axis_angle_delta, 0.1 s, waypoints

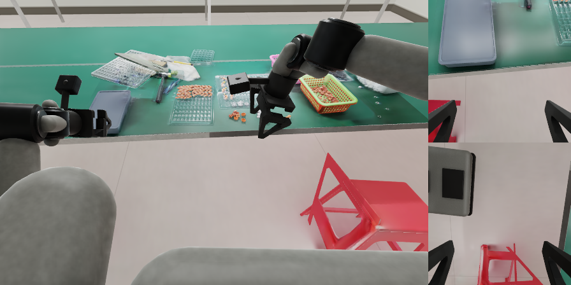R 463 -49 210, -3 26 -96, 99 11 0, 89. L 500 397 162, 75 1 -66, 0 -100 -1, 89. Base. Camera 67 57 556, 68 0 -73, 2 -100 1

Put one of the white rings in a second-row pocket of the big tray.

right position: 0.1 0.0 0.1; rotation: 0.23 -0.14 -0.96 0.8
left position: 0.0 0.0 0.0; rotation: -0.84 -0.49 -0.22 0.5; gripper: 8.9
base: 1.4 0.2 0.0
